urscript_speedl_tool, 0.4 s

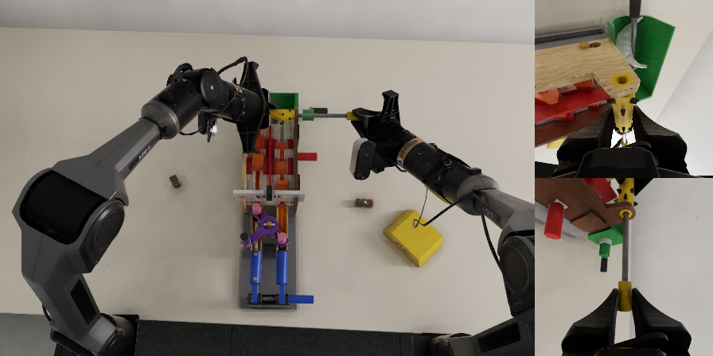R 171 699 411, -49 43 76, 1 -87 50, 16. L -1 695 417, 50 82 29, 2 -34 94, 22. Camera 840, -1 93 38, 100 1 0

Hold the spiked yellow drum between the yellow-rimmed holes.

speedl(in_tool([0.023, 0.000, 0.013, 0.00, 0.01, -0.01]), a=5) # right
rq_move(220) # right
speedl(in_tool([0.000, 0.000, 0.000, 0.00, 0.00, 0.00]), a=5) # left
rq_move(233) # left
